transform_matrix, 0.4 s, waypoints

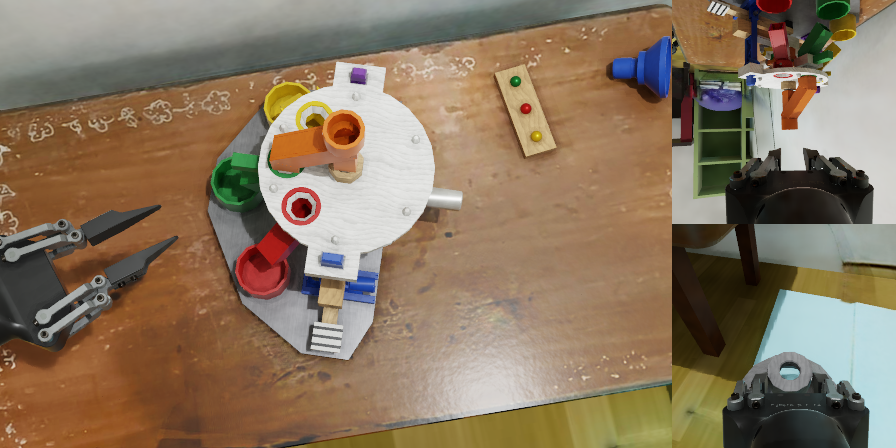R 331 -550 -147, 63 31 -72, 42 -91 -2, 51. L 445 145 265, 50 -85 -14, 86 51 0, 27. Camera 308 -7 864, 23 2 -97, 0 -100 -2
right matrix: 0.655 0.425 0.625 0.331 0.295 -0.905 0.306 -0.550 0.696 -0.016 -0.718 -0.147; gripper: 0.051
left matrix: -0.068 0.861 0.504 0.445 0.122 0.509 -0.852 0.145 -0.990 0.003 -0.140 0.265; gripper: 0.027

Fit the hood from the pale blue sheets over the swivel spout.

right matrix: 0.509 0.692 0.511 0.423 0.491 -0.722 0.488 -0.566 0.707 0.003 -0.707 -0.023; gripper: 0.010
left gripper: 0.028
